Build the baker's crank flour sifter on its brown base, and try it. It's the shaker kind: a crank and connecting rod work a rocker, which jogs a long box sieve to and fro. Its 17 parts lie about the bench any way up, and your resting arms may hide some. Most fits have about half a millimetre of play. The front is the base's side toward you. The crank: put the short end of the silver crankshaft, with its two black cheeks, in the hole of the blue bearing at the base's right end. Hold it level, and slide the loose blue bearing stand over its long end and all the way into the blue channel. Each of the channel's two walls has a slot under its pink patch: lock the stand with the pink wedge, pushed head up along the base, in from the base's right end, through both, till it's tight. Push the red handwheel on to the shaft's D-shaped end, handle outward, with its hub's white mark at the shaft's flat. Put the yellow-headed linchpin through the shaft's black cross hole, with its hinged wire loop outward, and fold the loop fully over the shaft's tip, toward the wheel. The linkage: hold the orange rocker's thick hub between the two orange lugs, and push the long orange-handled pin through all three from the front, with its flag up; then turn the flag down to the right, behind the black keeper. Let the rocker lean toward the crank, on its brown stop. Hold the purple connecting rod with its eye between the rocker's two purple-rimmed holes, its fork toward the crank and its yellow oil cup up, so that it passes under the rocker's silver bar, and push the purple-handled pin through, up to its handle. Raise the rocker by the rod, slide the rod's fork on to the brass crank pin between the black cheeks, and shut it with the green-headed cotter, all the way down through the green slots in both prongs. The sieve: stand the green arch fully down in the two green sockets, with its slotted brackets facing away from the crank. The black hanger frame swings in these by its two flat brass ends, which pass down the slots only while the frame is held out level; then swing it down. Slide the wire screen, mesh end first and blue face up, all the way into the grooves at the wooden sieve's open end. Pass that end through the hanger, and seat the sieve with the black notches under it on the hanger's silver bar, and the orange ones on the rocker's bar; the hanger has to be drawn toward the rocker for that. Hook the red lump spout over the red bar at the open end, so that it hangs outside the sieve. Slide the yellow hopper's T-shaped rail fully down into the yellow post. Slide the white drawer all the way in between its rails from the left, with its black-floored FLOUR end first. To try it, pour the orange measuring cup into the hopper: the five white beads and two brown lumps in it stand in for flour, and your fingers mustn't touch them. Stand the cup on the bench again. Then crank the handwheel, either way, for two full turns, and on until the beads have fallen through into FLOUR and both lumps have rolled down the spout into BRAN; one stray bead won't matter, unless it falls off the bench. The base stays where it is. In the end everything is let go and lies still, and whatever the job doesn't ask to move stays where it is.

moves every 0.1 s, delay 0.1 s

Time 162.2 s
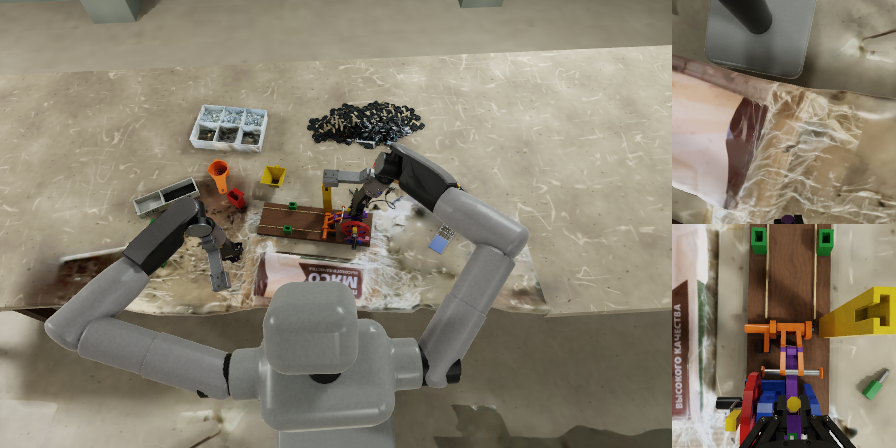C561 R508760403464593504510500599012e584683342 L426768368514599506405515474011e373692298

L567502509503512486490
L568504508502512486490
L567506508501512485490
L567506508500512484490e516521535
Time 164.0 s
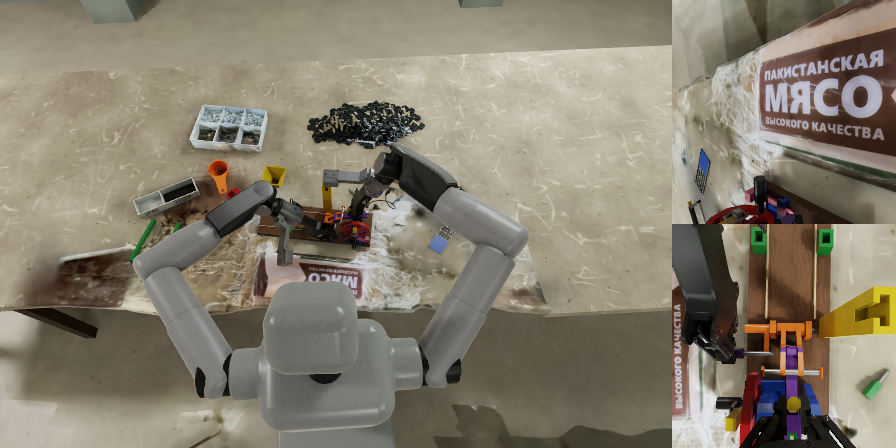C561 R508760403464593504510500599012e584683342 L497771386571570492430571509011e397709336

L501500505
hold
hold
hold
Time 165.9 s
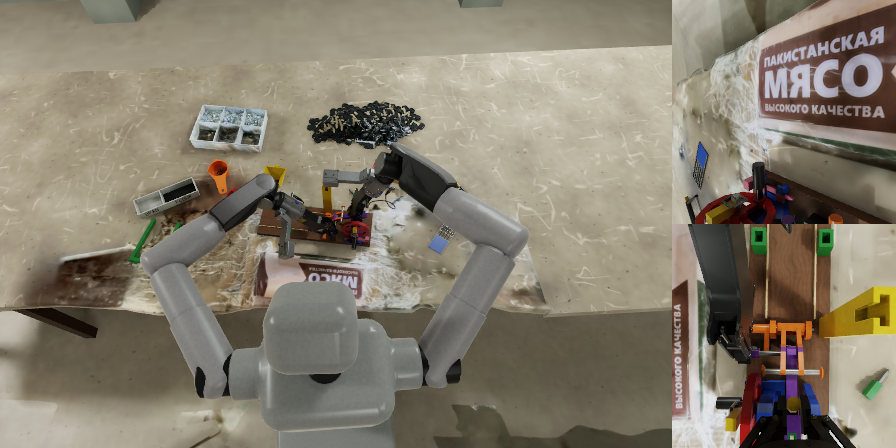C561 R508760403464593504510500599012e584683342 L497771390570571491430571508011e400709338

hold
hold
hold
L501500502
L501500503
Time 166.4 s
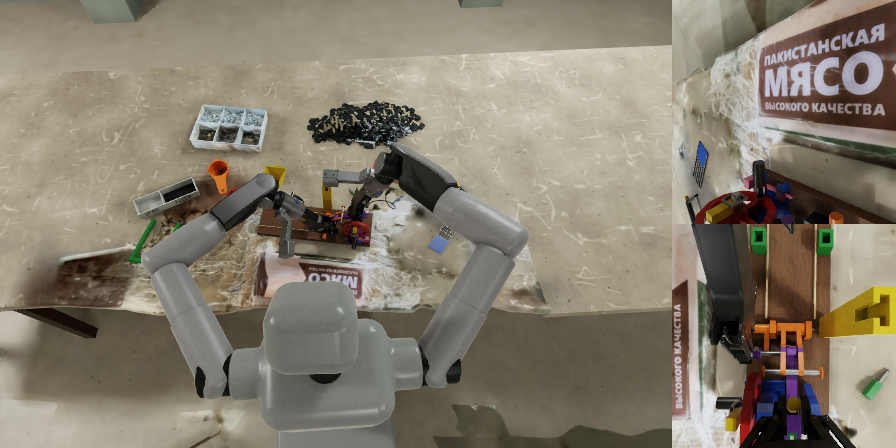C561 R508760403464593504510500599012e584683342 L498771391570571491430571508011e401709338

L501500504
L501500504
L501500504
L501500504
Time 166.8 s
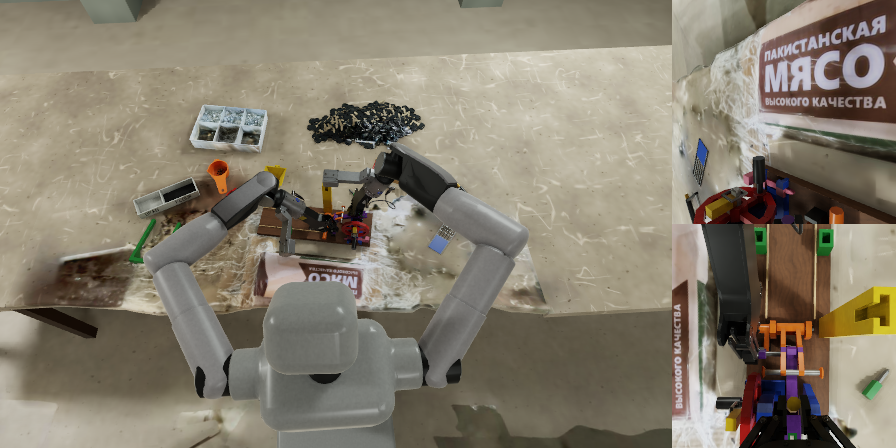C561 R508760403464593504510500599012e584683342 L498771392570571491430571508011e402709339

L501500504
L501501504
L501501502
L500500501
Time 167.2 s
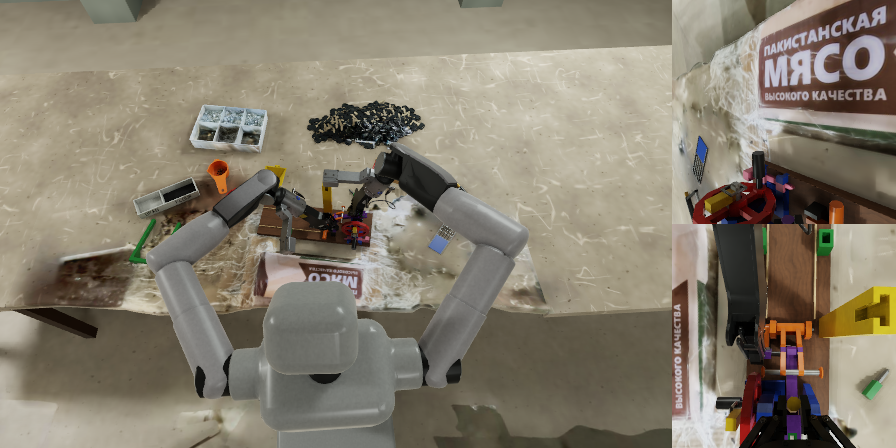C561 R508760403464593504510500599012e584683342 L498771394570571492430571508011e403709340

hold
hold
L501500501
L501500503
L501500504
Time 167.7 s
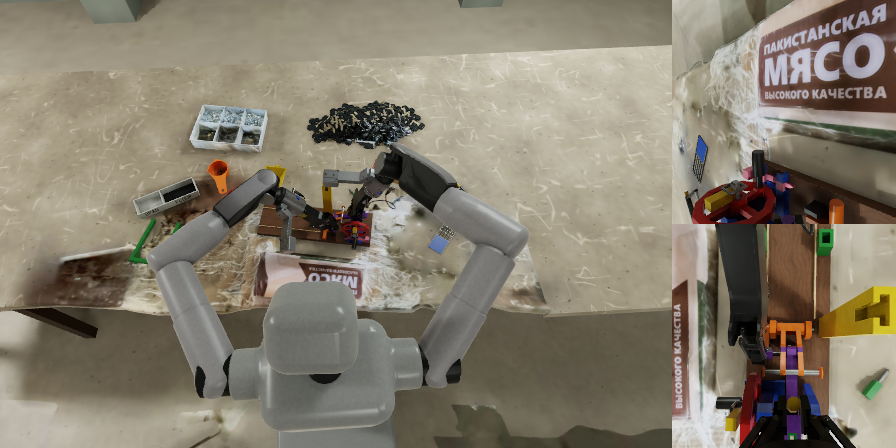C561 R508760403464593504510500599012e584683342 L498771394570571492430571508011e404709340

L501500504
L501500504
L501500504
L501500504
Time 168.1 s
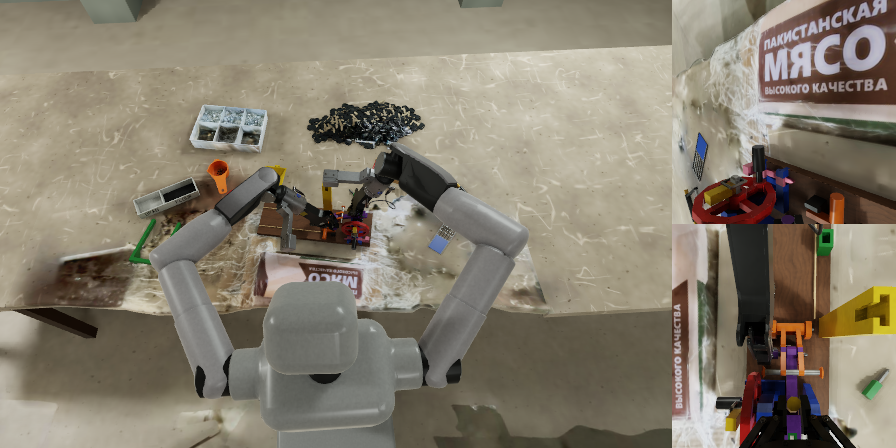C561 R508760403464593504510500599012e584683342 L498771396570571491430571508011e405710341

L501500504
L500500503
L500500502
L500500502
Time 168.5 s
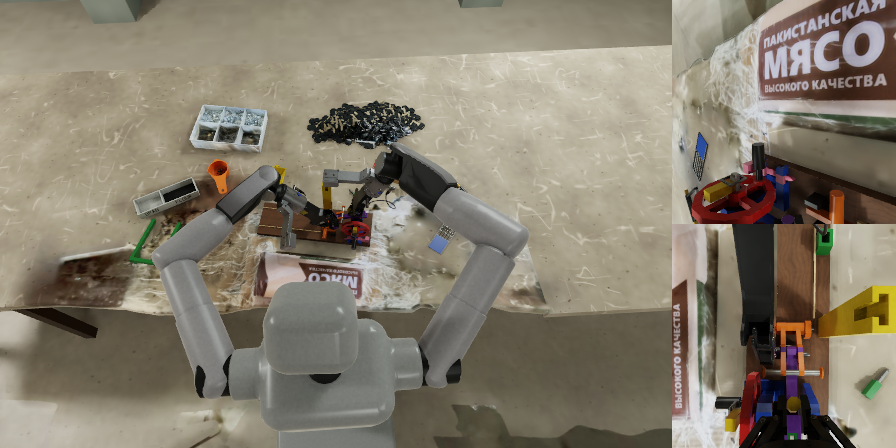C561 R508760404464593504511500599012e584683342 L498771397570571491430571508011e406710341

L500500502
L500500502
L500500502
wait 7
L500500501500500500514
L500500500500500500508
L500499500500500500506
L499499499
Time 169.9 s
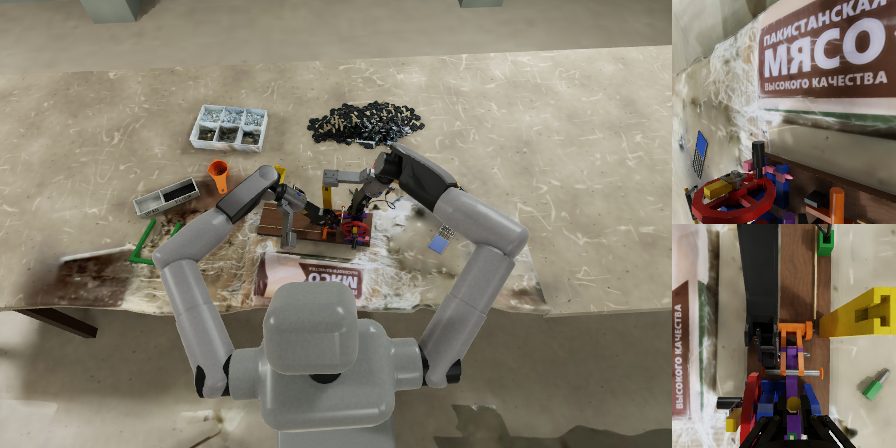C561 R508760403464593503510500599012e584683342 L498771397570571491430571508020e406710341

L495495499
L491491500
L485486501
L482483502
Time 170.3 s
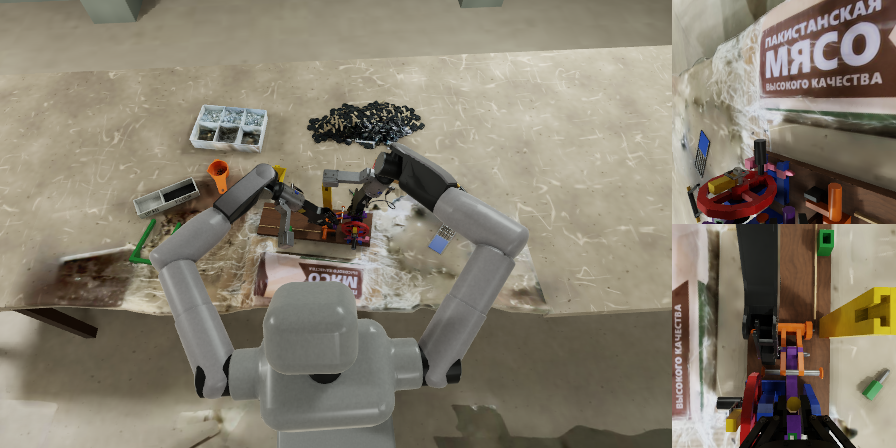C561 R508760403464593503510500599012e584683342 L496768397570570491430571508020e405709341

L481481503
L481481503
L487489502
L494497501
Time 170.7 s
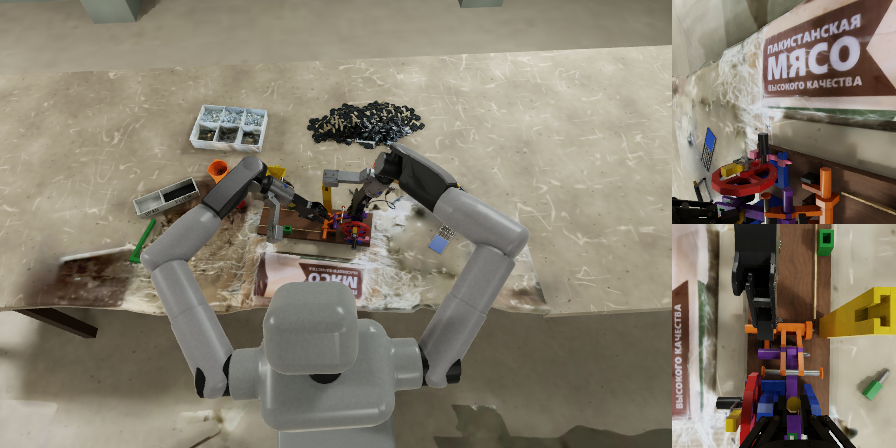C561 R508760403464593503510500599012e584683342 L490761398570570491430571508020e402705339

hold
hold
hold
hold
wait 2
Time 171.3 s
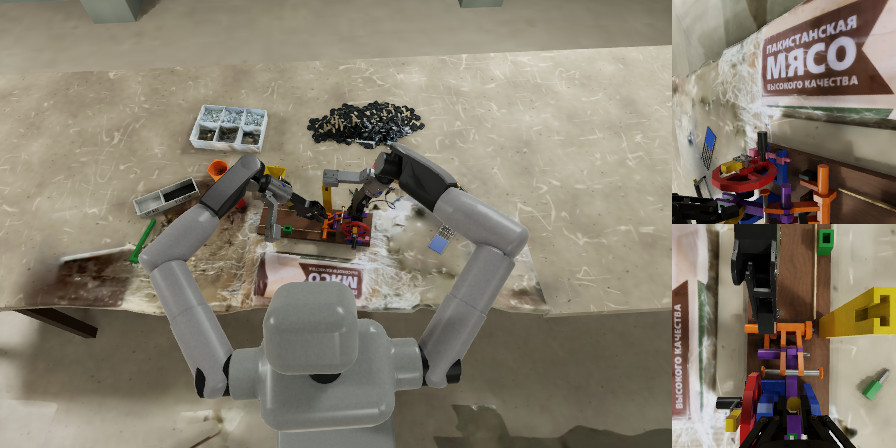C561 R508760403464593504510500599012e584683342 L489761398570571491430571508020e401704338

hold
R499499500501500505490 L496496498500498500500
R497498500501500509490 L491493496501496499500
R498499500500500508490 L491492497501497499500
R496499500501500507490 L491494496501497499500
R493499500501500508490 L490494495501495498500
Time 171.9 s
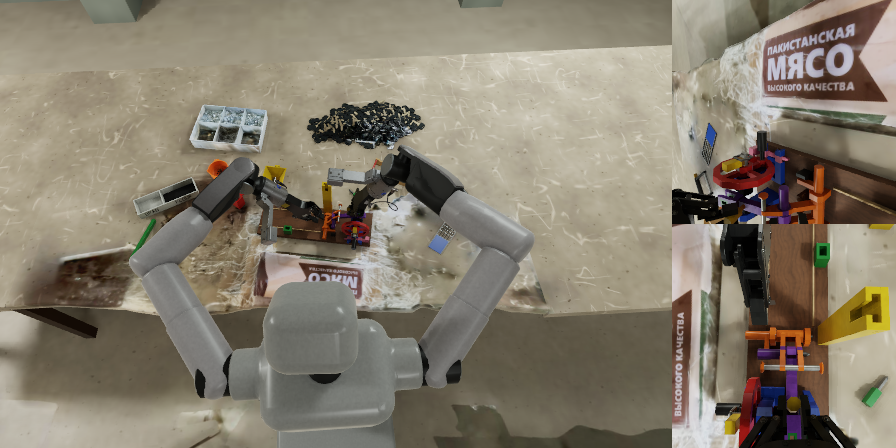C561 R507759404456590504510500599012e588686341 L486759397571570494430571506020e397703335

R493499500501500508490 L488495493501494498500
R494500500501500507490 L489495493501495498500
R495500500501499505490 L492496495500497499500
R496501500500500504490 L493496496500497499500
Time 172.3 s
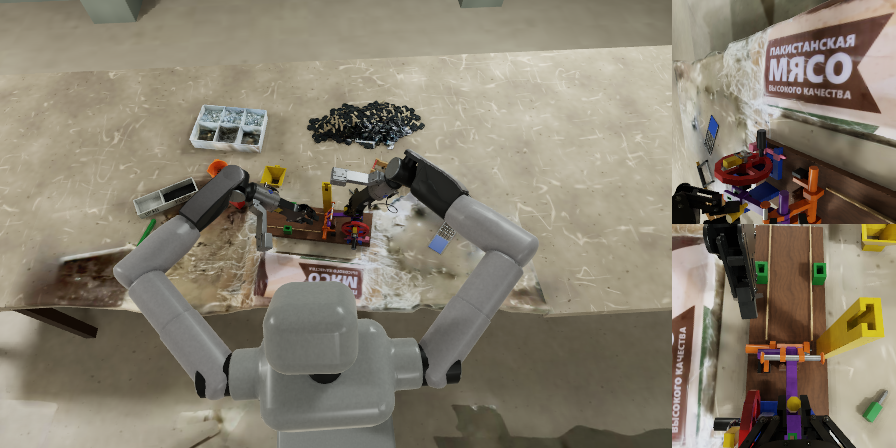C561 R504759404447585506510500599012e591689340 L481758394573569500431573502020e390703329

R496501500500500504490 L493497496501496499500
R497501500500500504490 L493497495501496499500
R497501500500500504490 L494497496501497499500
R498501500501500503490 L494497496500497499500
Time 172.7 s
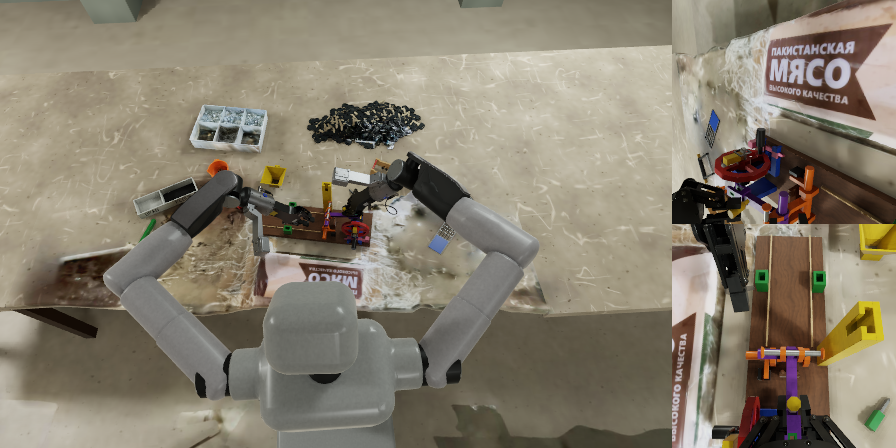C561 R503759404443582506510500599012e592691340 L479757393573568504432573499020e386702325

R498501500501500503490 L494498497500497499500
R498500500 L495498497501497499500
R498500500500500503490 L496498498
R498500500 L497497498500498499500
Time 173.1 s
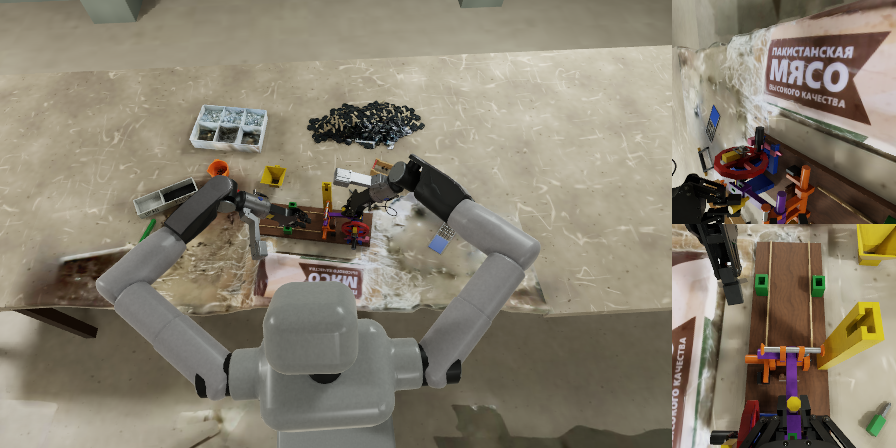C561 R502760404440580506510500599012e593692339 L476756391574567508433574497020e383703322

L498497499
R499500500500500502490 L497498498
R499501500500500504490e505509498 L497499498501498499500
R500502499501500504490e506510497 L497499498
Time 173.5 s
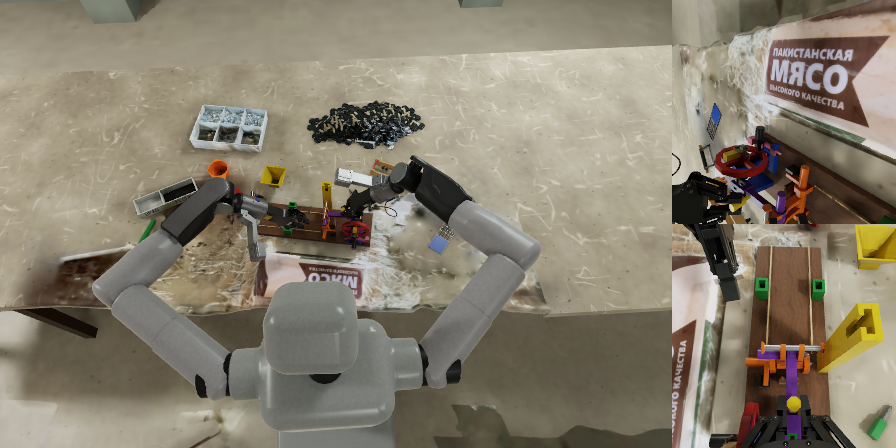C561 R502760404438578506510500599012e594693339 L475756391574566509434575496020e382703320

R501502499501500504490 L497498497500498499500
R501501499500500503490 L497498498
R500501500500500503490 L497498498500498500500
R500501500500499504490 L497498498501498500500
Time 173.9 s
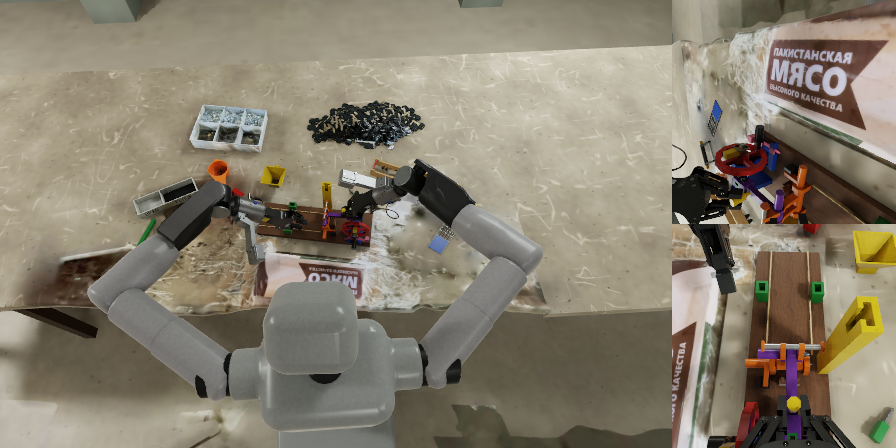C561 R502761404434575507510500599012e596696338 L474756390574566511434575494020e380703317

R501501500500500504490 L497498498
R501501500500500503490 L497498499500498499500
L499498500
hold
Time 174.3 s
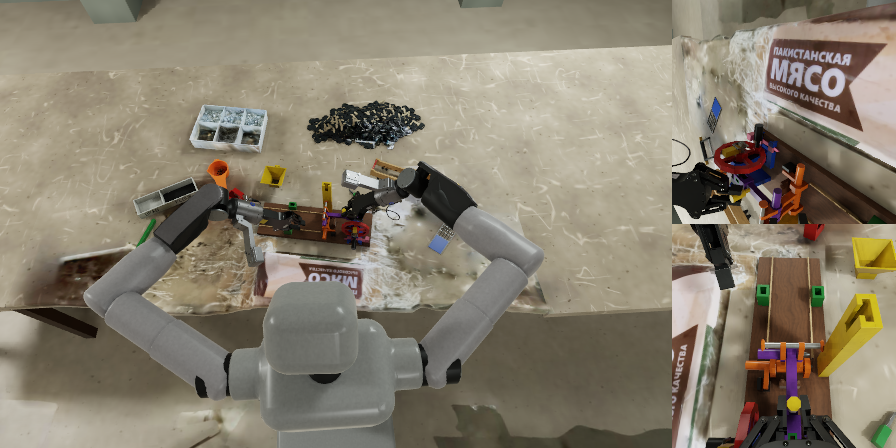C561 R503761404431572507510500600012e597697337 L472755389574566513435575493020e379703315

hold
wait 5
R503500499
R507501499
R509501499501500499490
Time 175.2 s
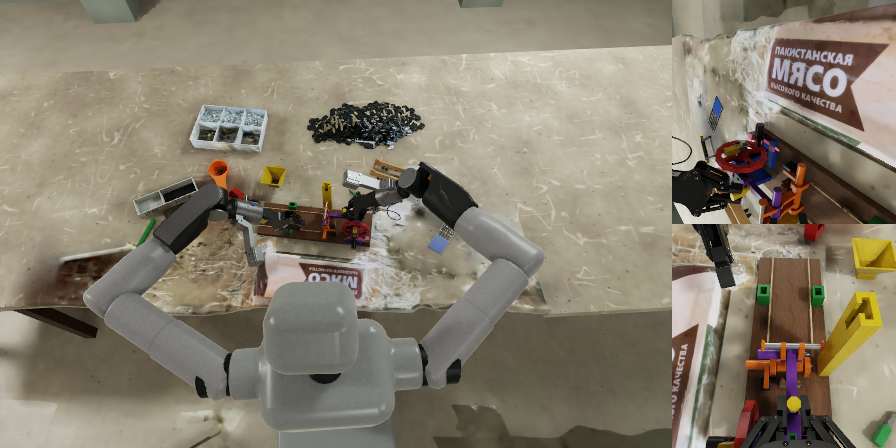C561 R503761404431572507510500600012e597698337 L473755389574565514435576493020e379703315

R509501499501500498490
R506500499
R506500499499501497490
R507501499499501496490
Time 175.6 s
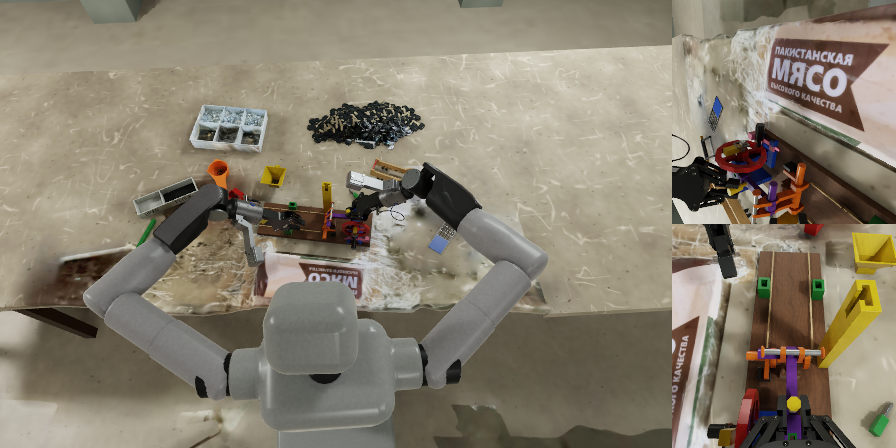C561 R506761404432573507510500600012e599697336 L473755389574565514435576493020e379703315

R505500499500500496490
R506501499500499494490
R506501499499499493490
R504500500499500495490
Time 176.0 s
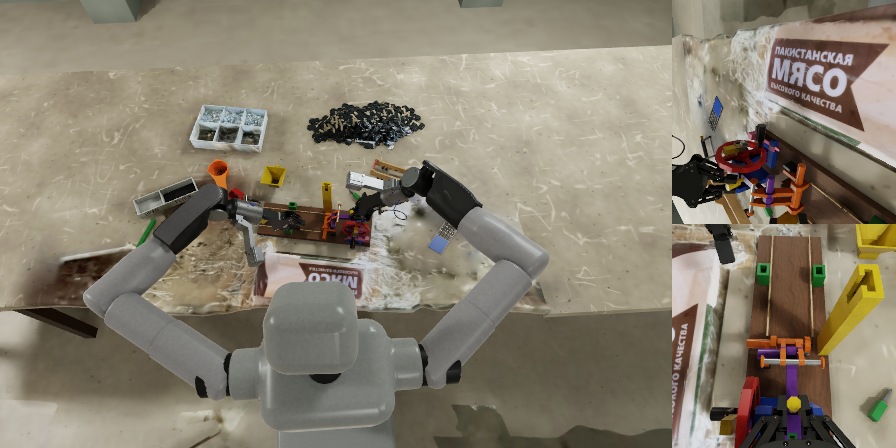C561 R509762403437578506510500600012e598696336 L473755389574565514435576493020e379703315

hold
hold
hold
hold
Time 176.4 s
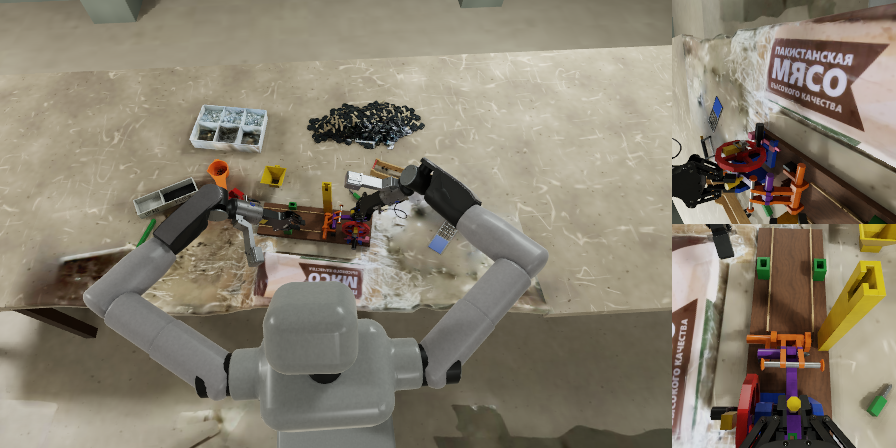C561 R510762403440580506510500600012e597694336 L473755389574565514435576493020e379703315

R501500500500500499514
R500500500500500500508
R500500500500500500506
R500499499
R504495499
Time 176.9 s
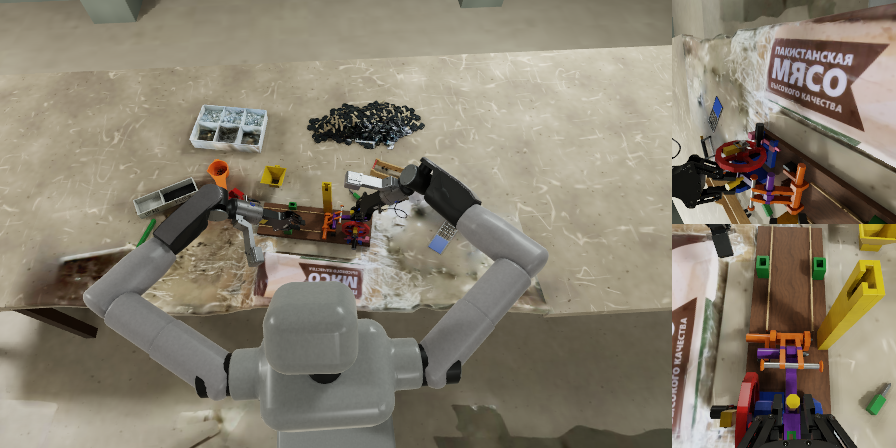C561 R510762403440580506510500600020e597694336 L473755389574565514435576493020e379703315

R506491499
R509487499
R511485499
R513484499
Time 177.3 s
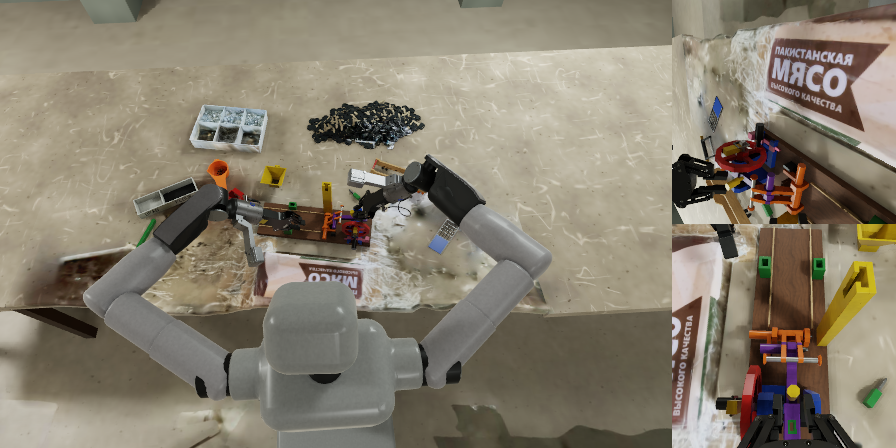C561 R513758403440580506509500600020e599693335 L473755389574565514435576493020e379703315

R513483499
R508489500
R503496501
hold
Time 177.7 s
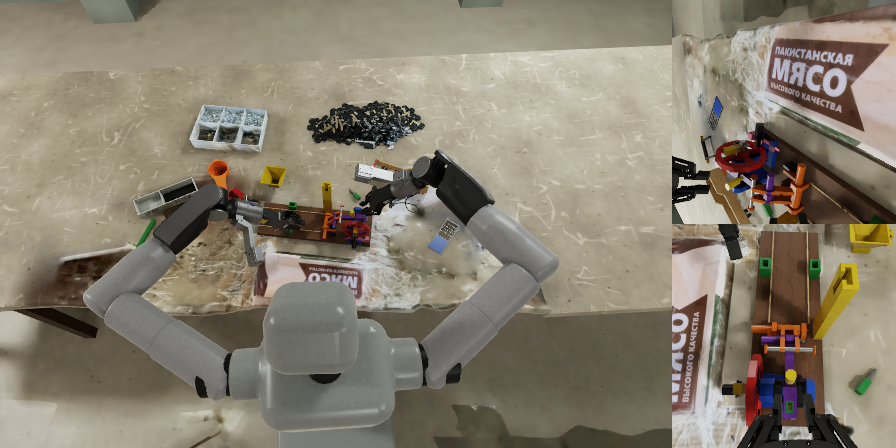C561 R516753403440580506510500600020e600692332 L473755389574565514435576493020e379703315

hold
R501490503500503501500
R503480507501505502500
R500480519503513505500
R497487528503520507500
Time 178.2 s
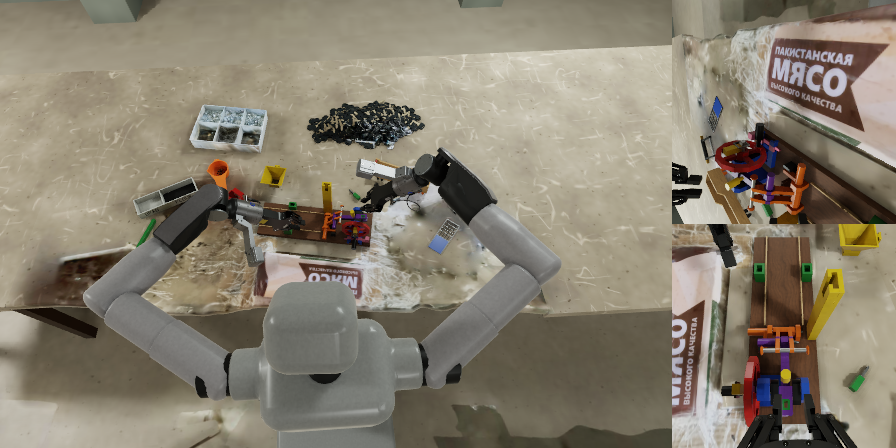C561 R517749406439578511517499599020e601691331 L473755389574565514435576493020e379703315

R499504527501523506507
R502515527500525504507
R508529522498525501505
R511536518496524499500e502524505
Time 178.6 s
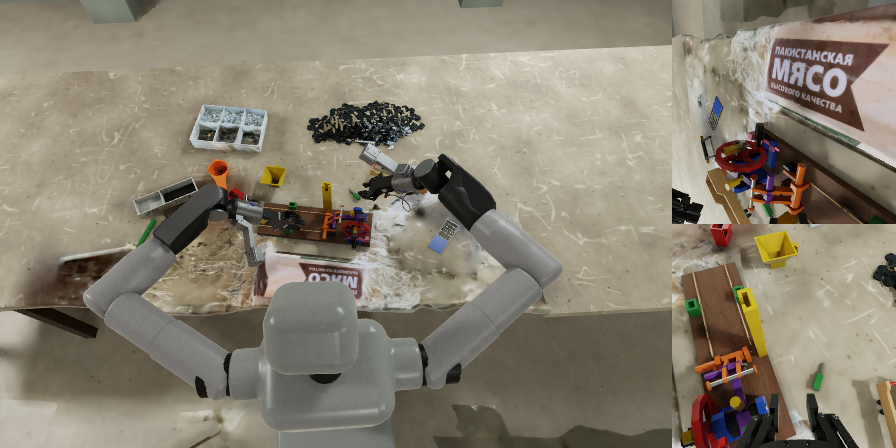C561 R518750419442574535550499586026e603695331 L473755389574565514435576493020e379703315

R511544513495520498500e499526508
R508549510495517497500
R502544508495511497500
R495533507497505499500
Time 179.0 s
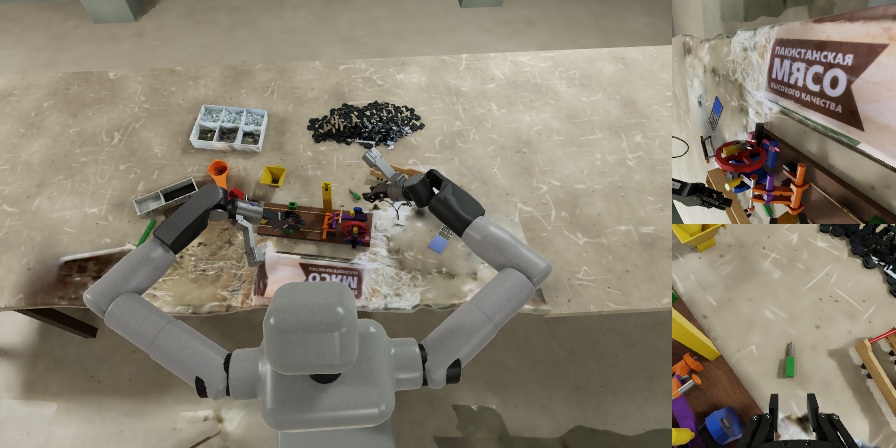C561 R523766425457578546573501568026e602703333 L473755389574565514435576493020e379703315

R496517505
R498508500
hold
hold
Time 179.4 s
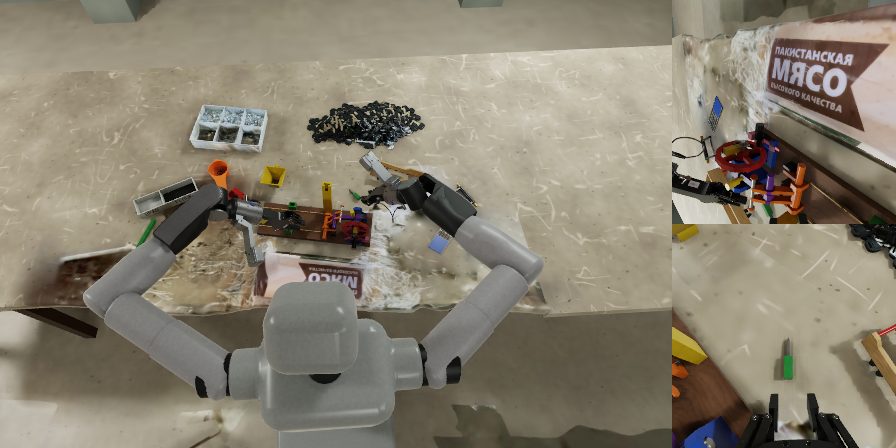C561 R522772427458579546575501566026e600705336 L473755389574565514435576493020e379703315

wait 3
R495508505
R491516510
R489521510
R489522509
R491519508499500500490
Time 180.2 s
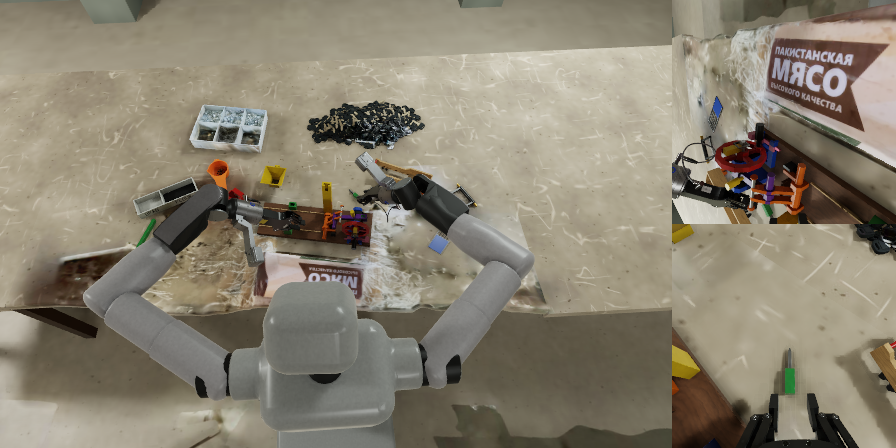C561 R518777431458578546575501566026e596707340 L473755389575565514435576493020e379703315

R493516507499500500490
R496512505500500500494
R496510504
R499506502
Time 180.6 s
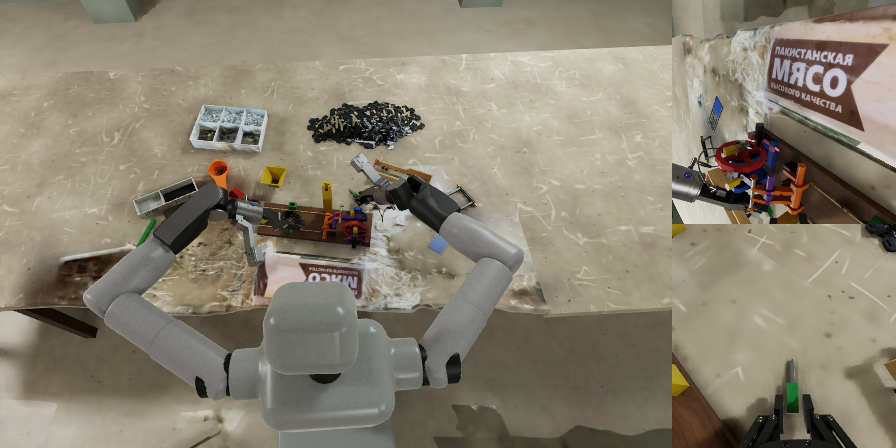C561 R515783434458578546575502566017e592709343 L473755389575565514435576493020e379703315

R499503500
R500502500500500499492
R500502500500500499492
R500502500499500500486
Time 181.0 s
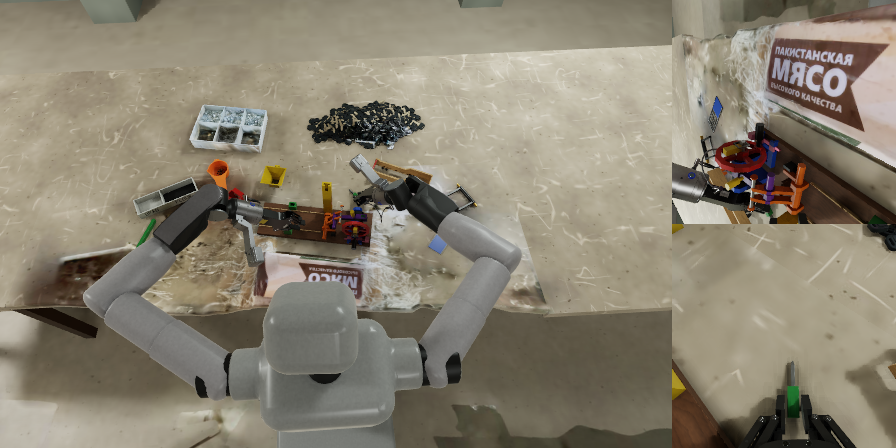C561 R514784434458578546575501566013e592710343 L473755389575565514435576493020e379703315

R501502500499500500490
R501502499500500500491
R501502499500500500491
R501502498500500499491
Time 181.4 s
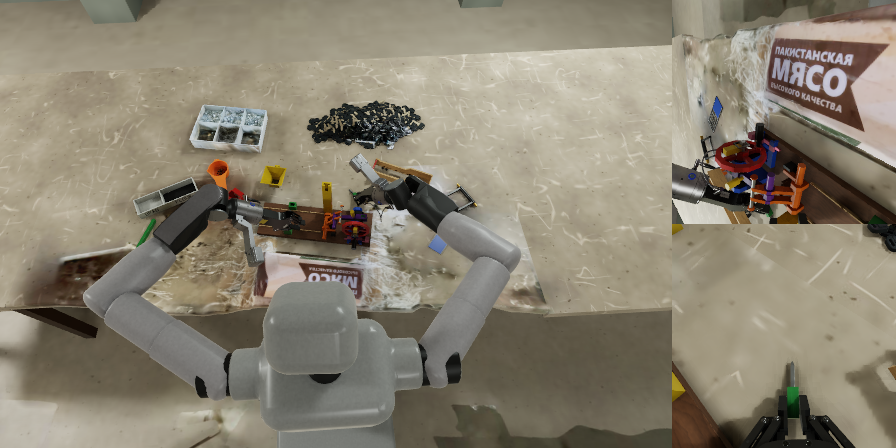C561 R514784434458578546575502566010e591710344 L473755389575565514435576493020e379703315

R501502499
R501502499
R501502499
R501502498
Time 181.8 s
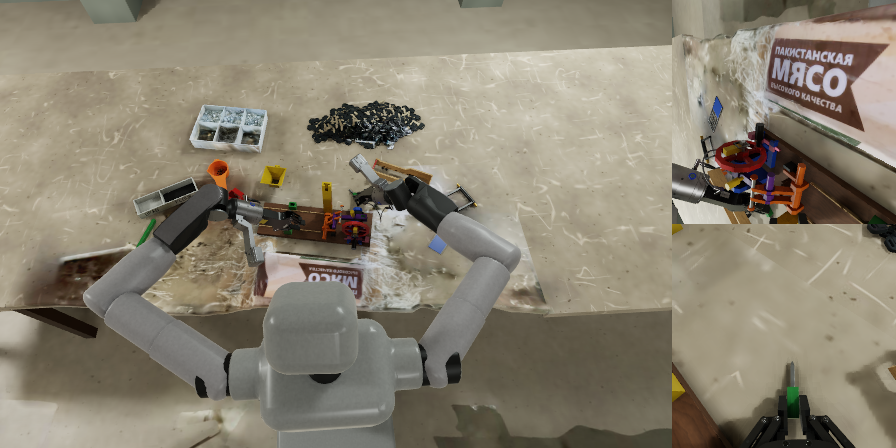C561 R514784434458578546575501566010e591710344 L473755389575565514435576493020e379703315

R502502498
R501502498
R501502498
R501502498
R501501499
R501501499
R501502499
R501502499
R501501499
R501494499
R501487499
R501479501
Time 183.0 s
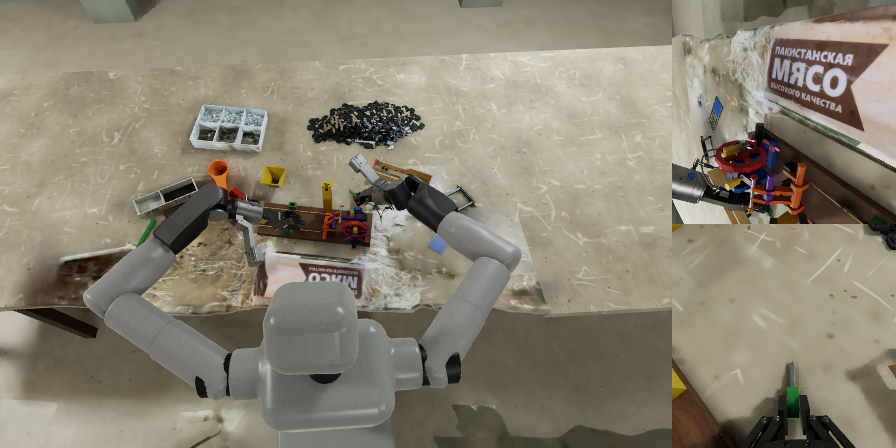C561 R515783434459579546575501566011e591709343 L473755389575565514435576493019e379703315

R500475502
R499478502
R499481502
R500489502
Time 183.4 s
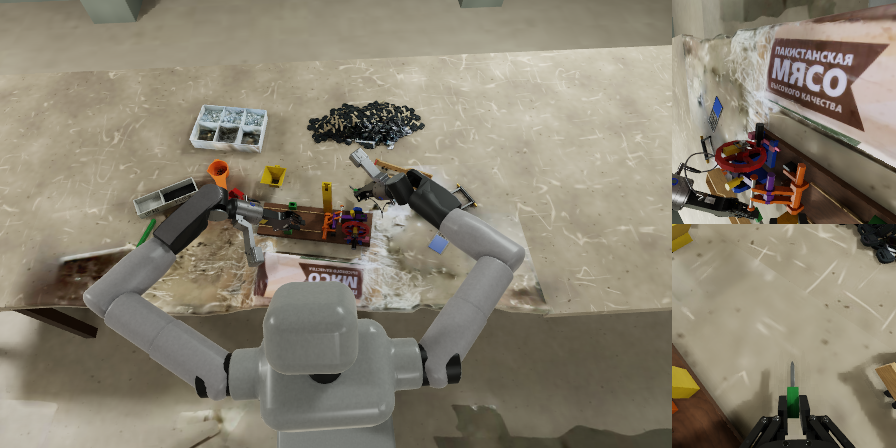C561 R515776434459579545575501566011e592707343 L473755389575565514435576493019e379703315

R500494502
R500497501
R500497501
R500498501
R500498501
R500498501
R500498500
R500498500
R500498501
R500498501
R500498501
R500498501
R501486501502500499491
R502475502504500497490
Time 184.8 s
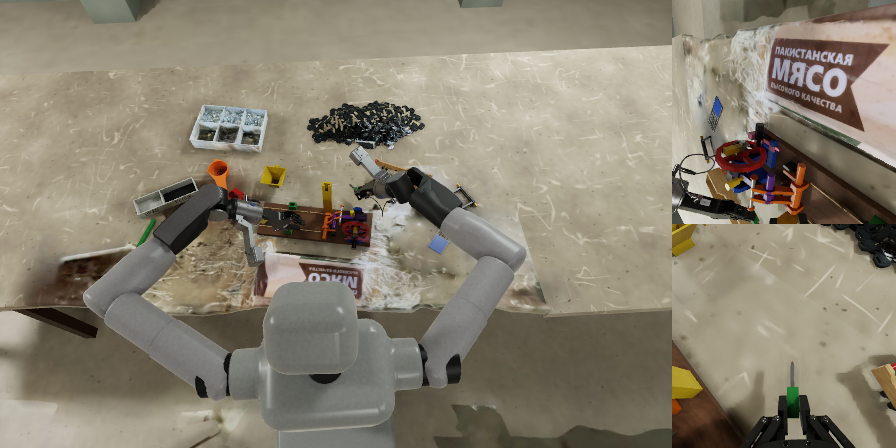C561 R515774434459579546575501566011e593706342 L473755389575565514435576493019e379703315

R503461505512499491491
R506455507519499486491
R504455506523497485490
R505459506524497484491e508497493
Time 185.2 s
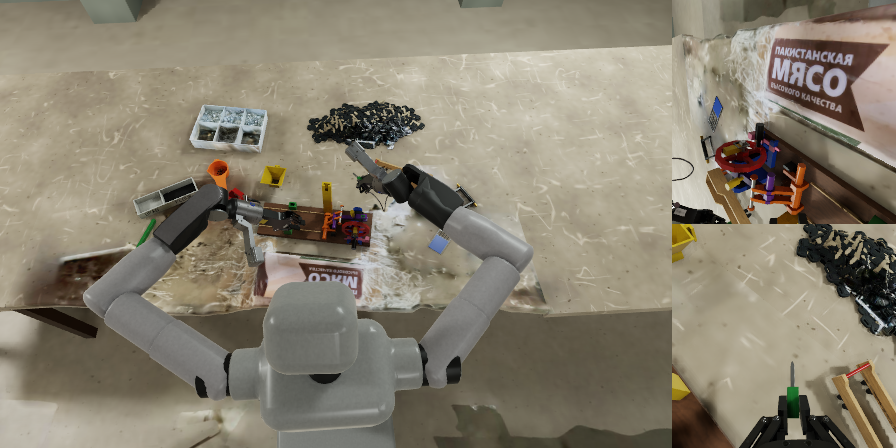C561 R517759436470573561573476564011e594701340 L473755389575565514435576493019e379703315

R504464504524496483491e507501494
R502467503523495484491
R501470501523495484491
R501470501524495484491
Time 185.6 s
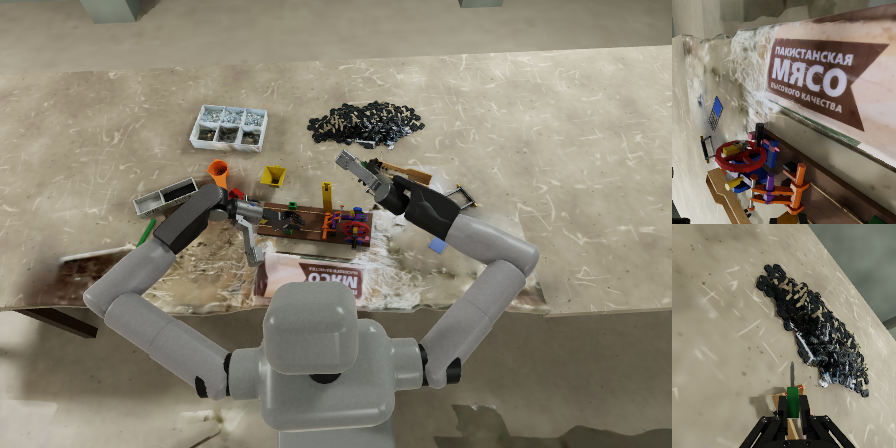C561 R520744439481552583560439552011e597700338 L473755389575565514435576493019e379703315

R499472499524493484491
R499473498523493484490
R498474497523493484491
R495474496523492484491e506504494
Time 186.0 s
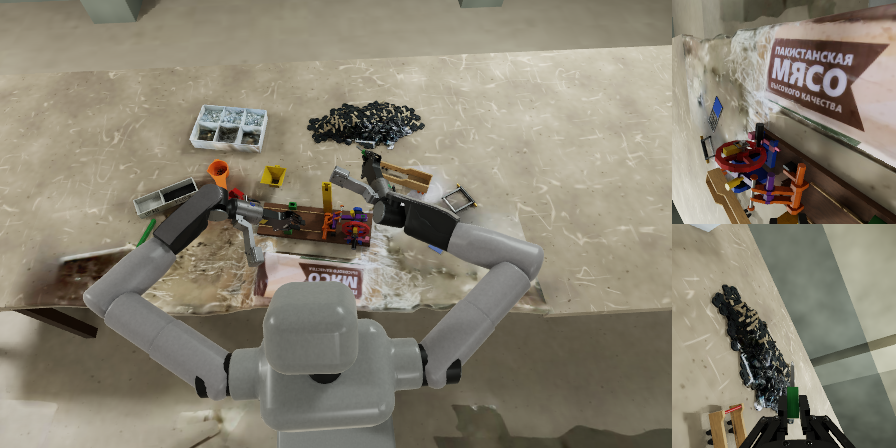C561 R519731440481523596539412528010e599699336 L473755389575565514435576493019e379703315

R495477494522491484491e507504493
R495481492521490484491
R494482491521489483491
R493481491521489483491
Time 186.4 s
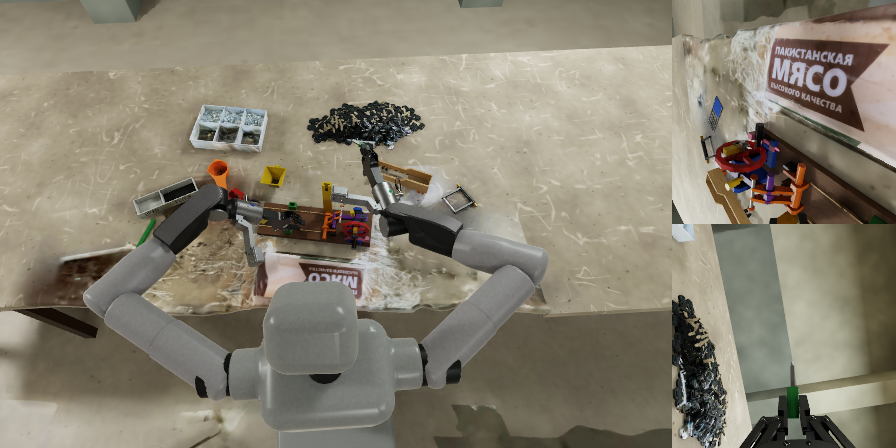C561 R516721437469495595515401499010e601699333 L473755389575565514435576493019e379703315

R493483490521489483491
R493484489520489483491
R493487488519488483491e507501491
R493488488519487482491e508504491
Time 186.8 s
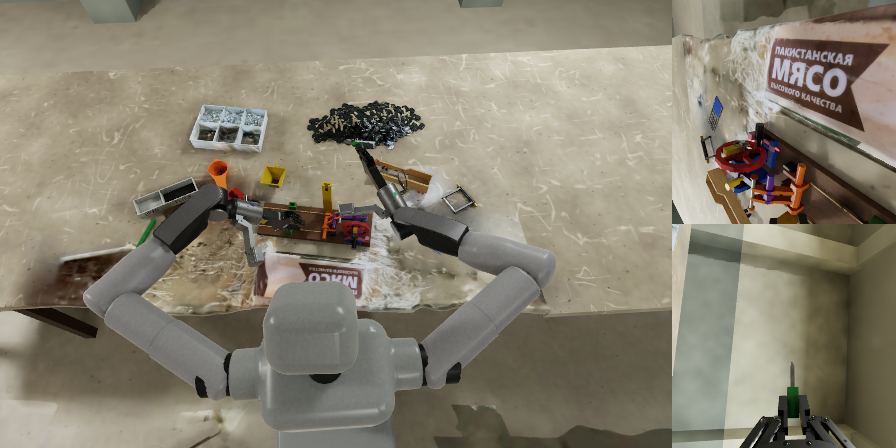C561 R511713431449476582494405468010e603696331 L473755389575565514435576493019e379703315

R495494488517487482491
R494496487517487481491
R494496486516486480491
R494498486515486480491e505502494
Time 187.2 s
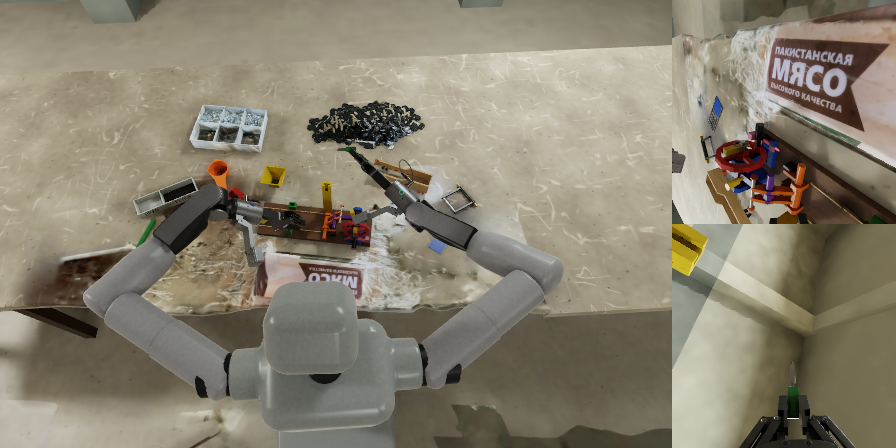C561 R507711424426474562480421442010e605696328 L473755389574565514435576493019e379703315

R494501486515486479491e505505495
R497504487514487479491
R498507486512486478491
R498507486512486477491
